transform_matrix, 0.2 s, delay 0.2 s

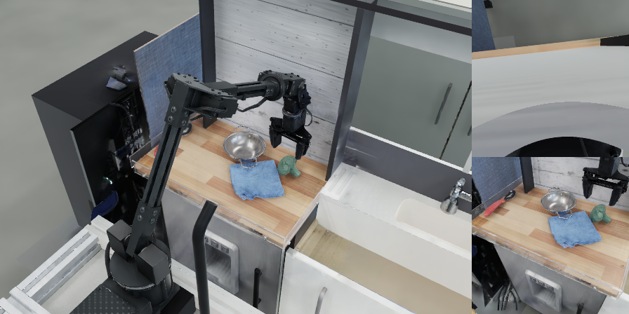R 405 -42 67, 0 -1 -100, -10 -100 1, 51. Camera -265 -367 708, 61 42 -67, 57 -82 0
matrix: 0.995 -0.098 0.004 0.405 -0.098 -0.995 -0.007 -0.042 0.005 0.007 -1.000 0.067; gripper: 0.051

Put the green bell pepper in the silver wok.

matrix: 0.994 -0.106 0.000 0.403 -0.106 -0.994 -0.002 -0.044 0.000 0.002 -1.000 0.065
